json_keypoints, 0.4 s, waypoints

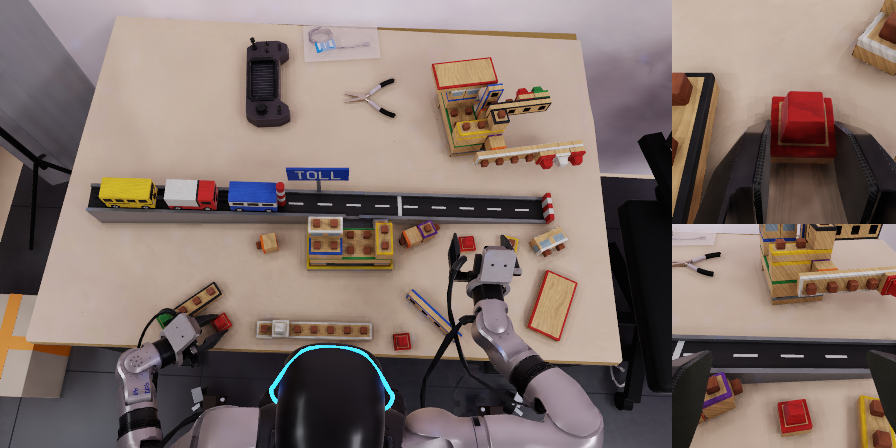R 341 -246 144, 96 2 -26, 2 -100 0, 81. L 181 232 13, 54 -68 -50, -78 -62 0, 31. Camera 49 -6 985, 34 2 -94, 6 -100 0
{"right": {"points": [225.2, -248.4, 175.6, 340.0, -195.9, 143.8, 341.9, -296.8, 144.1]}, "left": {"points": [116.1, 313.4, 73.4, 160.7, 216.1, 13.4, 200.5, 247.7, 13.4]}}

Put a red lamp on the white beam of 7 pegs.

{"right": {"points": [225.3, -248.4, 175.8, 340.1, -195.5, 144.0, 342.0, -297.2, 144.4]}, "left": {"points": [121.4, 307.7, 101.1, 171.0, 215.9, 41.1, 187.6, 227.0, 41.1]}}
